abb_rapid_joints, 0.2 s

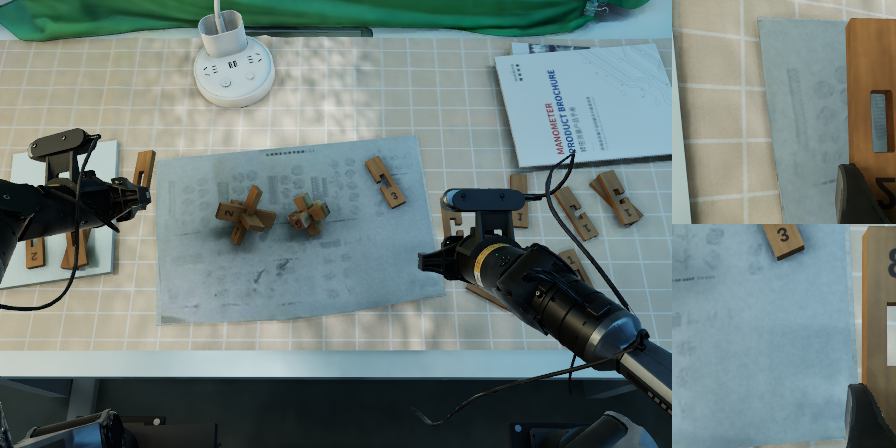R joints 36 73 -37 -17 30 43, 255 -157 113, 48 16 -86, 11 -99 -12, 25. L joints 12 79 -43 -45 40 41, 320 283 121, 49 -32 -81, 0 -93 36, 24. Camera -21 -4 855, 38 1 -92, 2 -100 0
T_ROB_R: MoveAbsJ [35.7,73.0,-36.9,-17.0,30.1,43.4], vmax, fine, tool0;
T_ROB_R: g_MoveTo 24.7;
T_ROB_L: MoveAbsJ [12.4,78.9,-43.3,-44.7,40.4,41.0], vmax, fine, tool0;
T_ROB_L: g_MoveTo 24.2;

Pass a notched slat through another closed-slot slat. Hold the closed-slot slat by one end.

T_ROB_R: MoveAbsJ [38.6,62.0,-32.3,-6.2,26.2,23.4], vmax, fine, tool0;
T_ROB_R: g_MoveTo 0.0;
T_ROB_L: MoveAbsJ [7.3,71.3,-39.5,-54.5,48.8,38.6], vmax, fine, tool0;
T_ROB_L: g_MoveTo 0.0;
